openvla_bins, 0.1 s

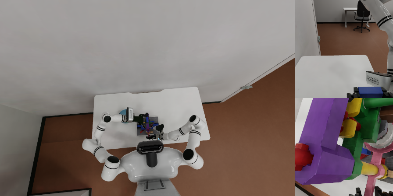R 13 373 1257, -61 23 76, 76 -12 64, 30. L -5 180 1075, 86 14 49, 6 93 -37, 44. Camera 1396, -1 -36 -93

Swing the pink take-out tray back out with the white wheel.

130 127 128 135 127 120 132 128 128 128 128 128 128 0
